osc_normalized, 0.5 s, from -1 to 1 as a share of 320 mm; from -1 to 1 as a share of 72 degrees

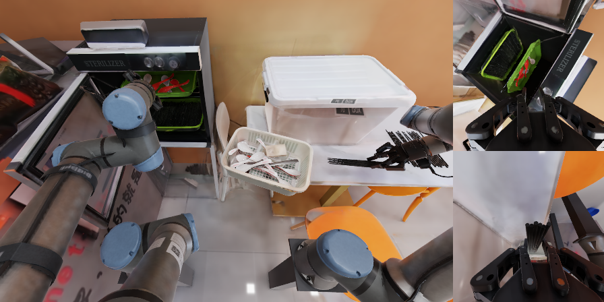R 376 -614 102, 6 71 -70, -100 9 0, 36. L 446 293 424, 89 26 -37, 19 54 82, 31. Camera -113 -5 760, 64 4 -77, 3 -100 -2

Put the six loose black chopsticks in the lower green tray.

[0.023, 0.245, 0.113, 0.035, 0.000, -0.066, 1.00, 0.000, 0.000, 0.000, 0.000, 0.000, 0.000, 0.28]
